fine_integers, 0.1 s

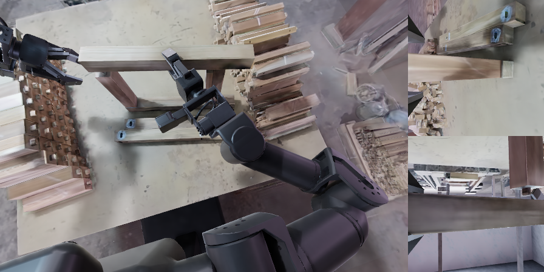R 482 -203 306, 94 34 0, 1 -2 100, 45. L 550 59 267, -16 -70 -70, 97 -22 0, 60. Camera 149 -201 725, 24 -8 -97, -27 -96 1
48250,-20289,30638,10452,14479,14735,4503,55042,5933,26684,19695,15668,-8330,6002

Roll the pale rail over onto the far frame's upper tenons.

48334,-20327,30491,10427,14471,14735,0,55036,5933,26682,19702,15676,-8325,6048
